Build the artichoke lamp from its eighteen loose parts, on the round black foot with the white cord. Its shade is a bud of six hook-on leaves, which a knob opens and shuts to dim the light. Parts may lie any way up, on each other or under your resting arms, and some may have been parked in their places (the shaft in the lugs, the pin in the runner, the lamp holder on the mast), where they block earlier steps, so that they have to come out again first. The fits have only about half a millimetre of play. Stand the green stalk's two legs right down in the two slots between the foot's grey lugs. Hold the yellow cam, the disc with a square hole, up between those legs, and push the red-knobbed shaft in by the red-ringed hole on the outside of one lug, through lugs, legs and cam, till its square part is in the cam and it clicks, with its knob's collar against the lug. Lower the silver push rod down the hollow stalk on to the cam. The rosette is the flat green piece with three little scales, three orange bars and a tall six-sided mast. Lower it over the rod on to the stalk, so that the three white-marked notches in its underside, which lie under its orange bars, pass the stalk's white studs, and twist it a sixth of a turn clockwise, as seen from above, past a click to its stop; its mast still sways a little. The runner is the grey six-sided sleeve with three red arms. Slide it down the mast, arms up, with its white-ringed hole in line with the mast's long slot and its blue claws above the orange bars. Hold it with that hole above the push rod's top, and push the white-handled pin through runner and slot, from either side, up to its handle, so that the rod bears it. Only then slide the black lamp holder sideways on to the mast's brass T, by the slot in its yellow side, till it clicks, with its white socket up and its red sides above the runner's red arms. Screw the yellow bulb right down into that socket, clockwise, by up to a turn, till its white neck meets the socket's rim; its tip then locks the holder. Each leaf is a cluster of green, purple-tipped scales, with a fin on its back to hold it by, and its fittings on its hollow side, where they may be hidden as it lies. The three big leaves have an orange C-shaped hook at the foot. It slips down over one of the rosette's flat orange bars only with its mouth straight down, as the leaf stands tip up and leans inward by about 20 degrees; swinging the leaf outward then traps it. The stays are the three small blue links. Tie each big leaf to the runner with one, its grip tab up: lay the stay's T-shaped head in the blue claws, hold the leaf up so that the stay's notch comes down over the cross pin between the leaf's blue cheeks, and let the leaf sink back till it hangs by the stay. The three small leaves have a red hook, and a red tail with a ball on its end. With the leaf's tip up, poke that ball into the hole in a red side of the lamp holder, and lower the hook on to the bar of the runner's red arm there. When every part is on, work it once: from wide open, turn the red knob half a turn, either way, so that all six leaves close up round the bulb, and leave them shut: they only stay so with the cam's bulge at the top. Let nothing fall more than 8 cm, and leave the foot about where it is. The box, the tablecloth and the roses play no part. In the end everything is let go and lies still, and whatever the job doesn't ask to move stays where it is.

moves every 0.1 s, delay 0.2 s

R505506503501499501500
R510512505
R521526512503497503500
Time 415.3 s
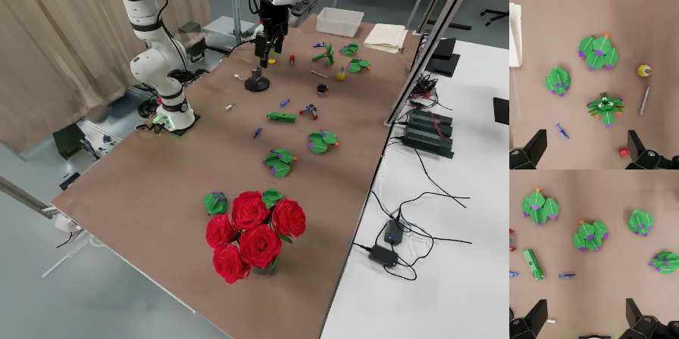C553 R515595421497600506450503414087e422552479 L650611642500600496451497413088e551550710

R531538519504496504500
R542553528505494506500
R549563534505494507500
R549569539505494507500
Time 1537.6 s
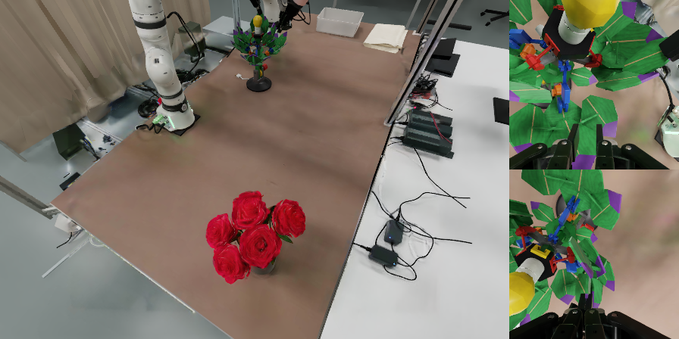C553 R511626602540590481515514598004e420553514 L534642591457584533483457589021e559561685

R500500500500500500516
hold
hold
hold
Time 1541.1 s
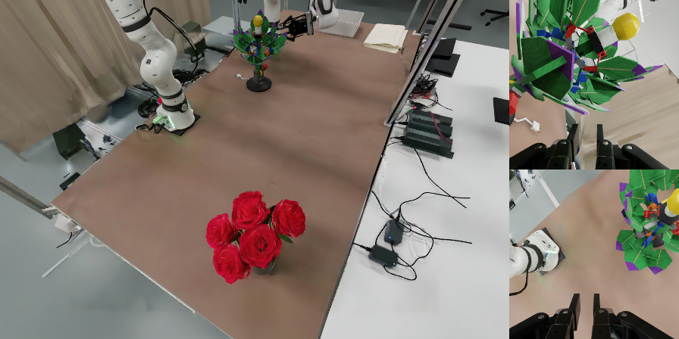C553 R493591524470595505590527534020e404548499 L536655611407503463483408535037e569558703

R551544481513526513500 L532541503519451518506
R556553502510520509500 L524553500518454517500
R553556525507512505500 L497559492513467510500
R546556540505507502500 L474562484508480505500e542533473
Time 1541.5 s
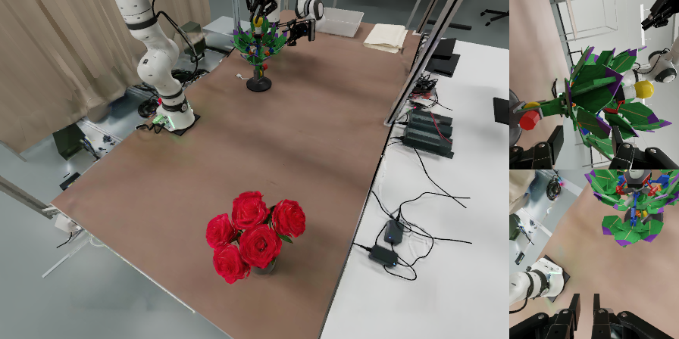C553 R506605510461589525592538510020e417550494 L545664609436495423494401511056e570559705

R537550545504504500500 L458559480504490502500e548543464
R530545546504503499500 L453557477503494501500
R523539541504503499500 L459553482503495499500
R518536535504503499500 L467549486503496498500
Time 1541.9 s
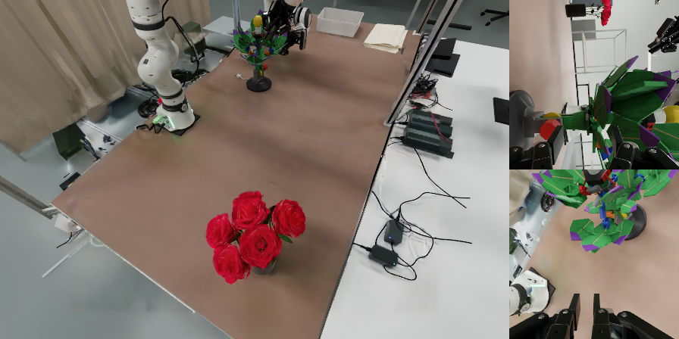C553 R519625520460587527591540507020e430553493 L532679602448496415499400506056e580568698

R514530529504504499500 L476542492503496497500
R511525525504504499500 L481537495504496497500
R508519522504504500500 L487531499504496496500
R506514520504504500500 L490527501504497496500
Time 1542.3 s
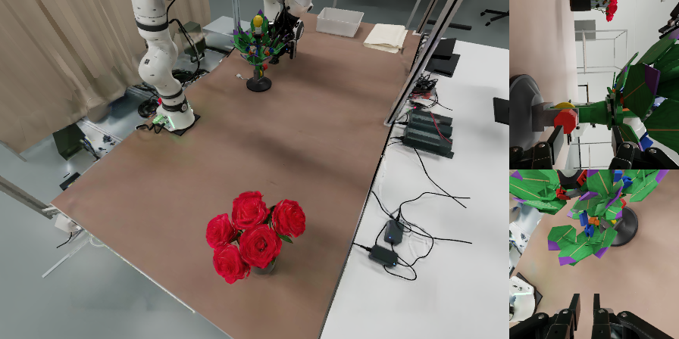C553 R523634526460587527592540507020e434555494 L523687598449495414501400506056e588578690

R505508517504504499500 L496522504504498495500
R503504515504504499500 L500518505504498495500
R502501513504504499500 L503515505504498495500
R501499512504504499500 L504514506504498495500
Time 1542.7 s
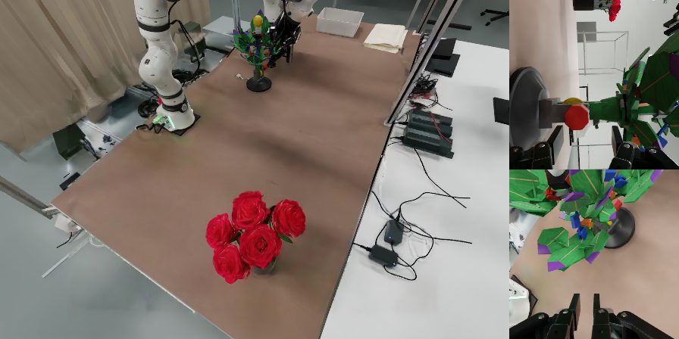C553 R525638528460587528591540507020e436556495 L519690597450495414501400505056e591583687

R501499511504504499500 L503513507504498495500
R501499511504504499500 L503513507504498495500
R501499511504504499500 L503513507504498495500
R501499511504504499500 L503513507504498495500
R501499511504503499500 L503513507504498495500
R500500508503503500500 L501510507503499496500
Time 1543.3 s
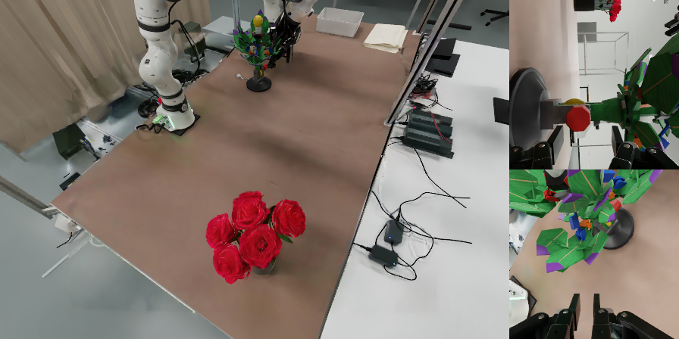C553 R525638529460587529592539507020e437556495 L520691597451496413500400504056e591584687

R499500504 L500505507502499497500
R499499503 L499501506
R499499502 L500500505
R499499502 L500499505
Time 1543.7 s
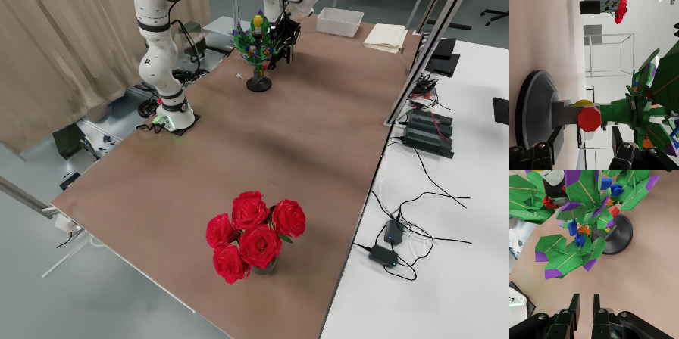C553 R525638531461587531592539506020e437556495 L520694597452499412498400502056e590584686

L500499505
L500499505
L500499505
L500499505
L500498505
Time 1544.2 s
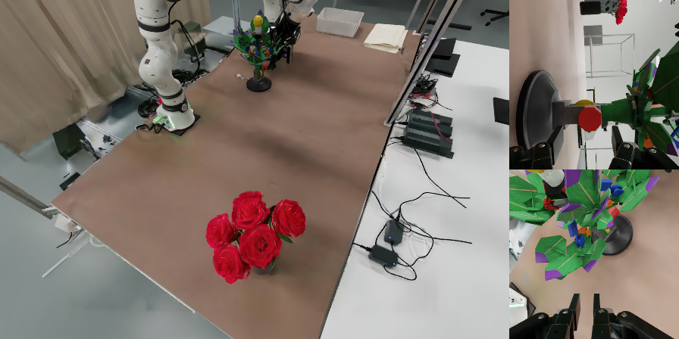C553 R525638531461586532592540506020e437556495 L520694598452499412497400502056e590584686

L500498504
L501497502
R498499500 L502497501
R498499499 L502497501
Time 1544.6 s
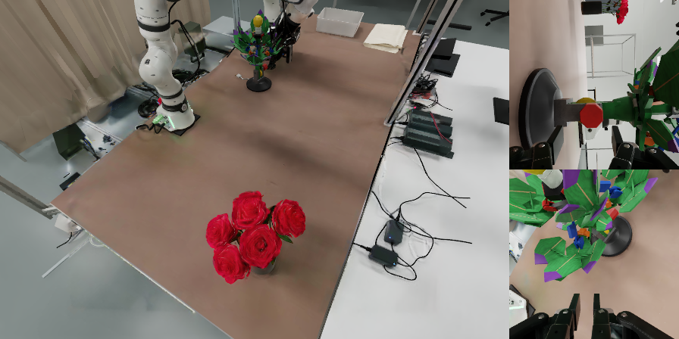C553 R525638531461586532592540506020e436556495 L520694599452500412497400502056e590584686

R498499499 L501497501
R499499499 L501497501
L501497501
L501497501
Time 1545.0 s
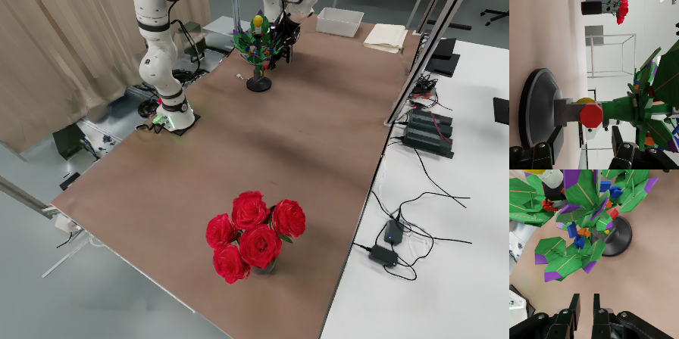C553 R525638531461586532592539506020e436556495 L520694599452500412497400502056e590583686

L501497501
L501497501
L501497500
L501498500
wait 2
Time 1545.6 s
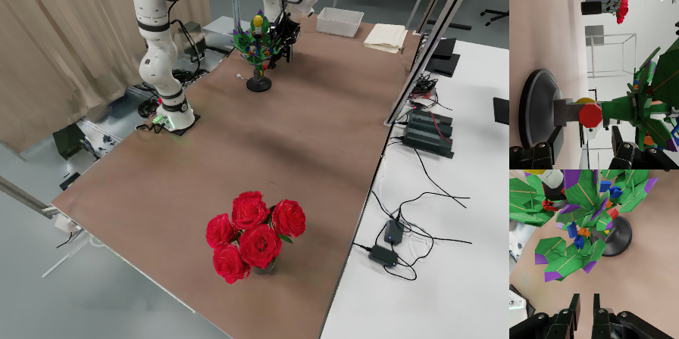C553 R525638531461586532592539505020e436556495 L520694599452500412496400502056e589583686

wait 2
L495499491501501503500
L491499484501502505500
L488499477502503506500
L487500472502504506500
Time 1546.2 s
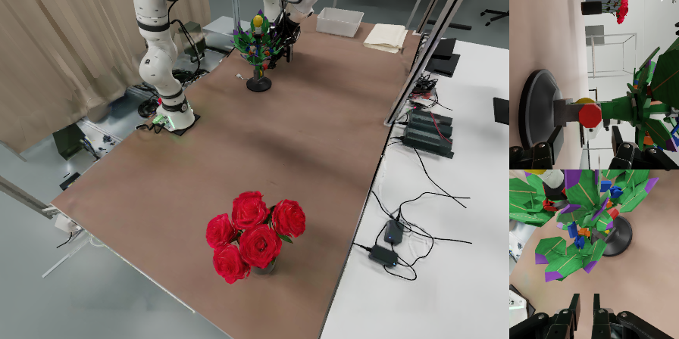C553 R525638531461586532592539505020e436556495 L519693598451500413497400501056e588582685

L489501474502503505500
L490503476502502503500
L492504480501501503500
L493505482
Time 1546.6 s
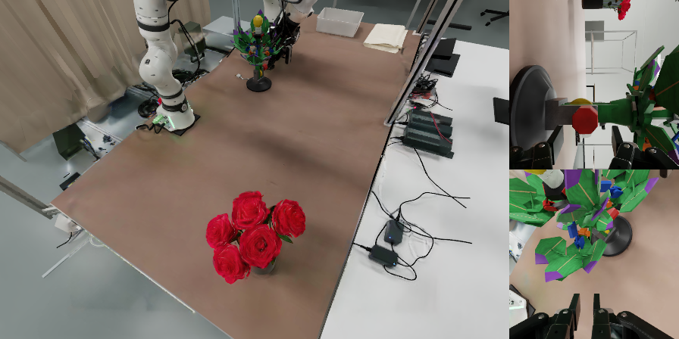C553 R525638531461586532592539505020e436556495 L517692593449500414500400500056e587582683

L495506485
L495506485
L494507484
L493507483
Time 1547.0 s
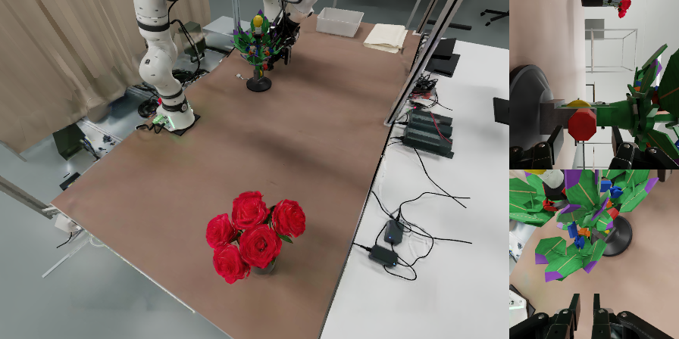C553 R525638531461586532592539505020e436556495 L515692591449500414500400500056e586582681

L493507483
L495506485
L496506487
L498506489
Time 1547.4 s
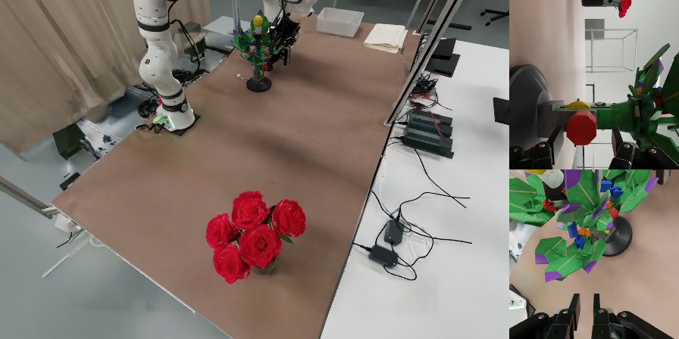C553 R525638531461586532592539505020e436556495 L514692589448500414500400500056e585583680

L498507490
L498507491
L498507491
L498506490
L499506490
L499506490
L498506490
L498506491
L498506491
L498506491
L498506491
L498506491
L499506491
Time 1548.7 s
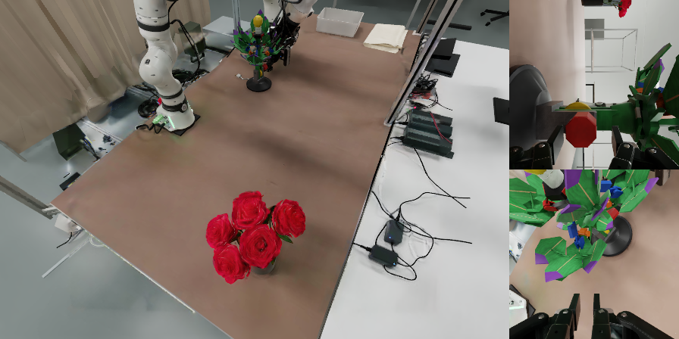C553 R525638531461586532592539505020e436556495 L514692589448500414500400500056e586583680

L500504494
L501503497
hold
hold
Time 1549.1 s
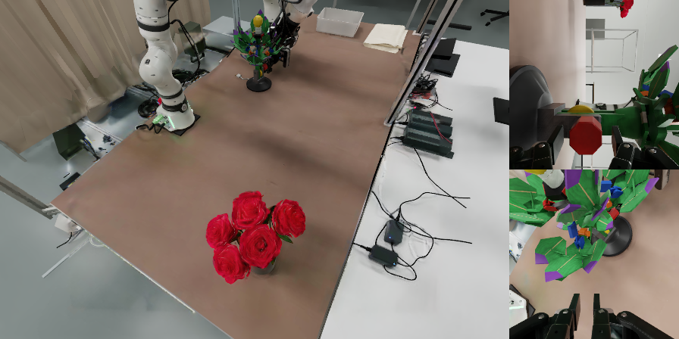C553 R525638531461586532592539506020e436556495 L513694586449499414502400499056e587586679

hold
hold
hold
hold
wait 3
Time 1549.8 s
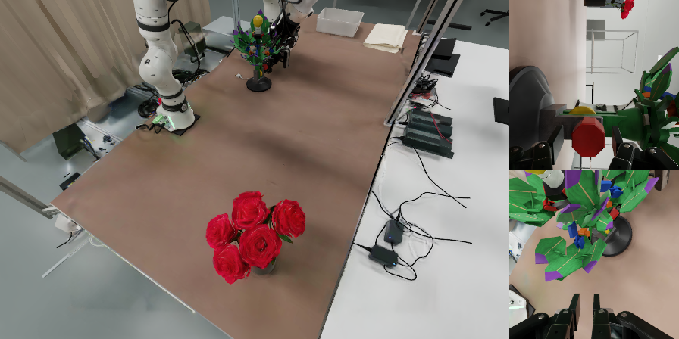C553 R525638531461586532592539506020e436556495 L513694586449500414503400499056e588586679

L498499501
L498499501
L498499501
L499500502
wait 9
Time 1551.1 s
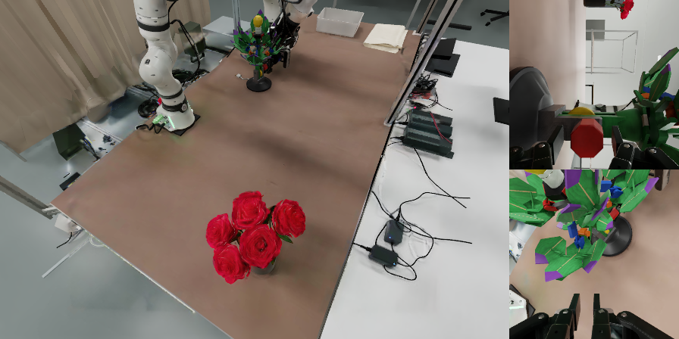C553 R525638531461586532592539506020e436556495 L513694586449499414503400499056e588586679

L500500501500500500460
L500500501500500500460
L500500501500500500460
L500500501500500500463
